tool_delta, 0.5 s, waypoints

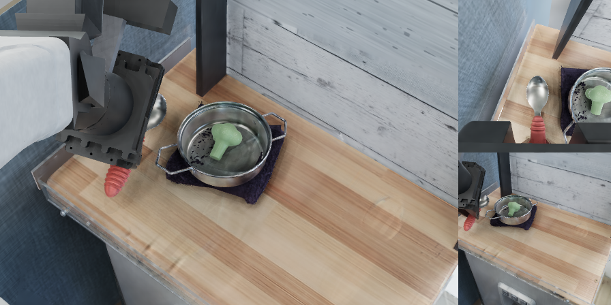R -107 551 392, 19 83 53, 94 0 -33, 18. Camera 588, 0 81 58, 100 0 0

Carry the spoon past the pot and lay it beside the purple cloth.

R487499516500499500494
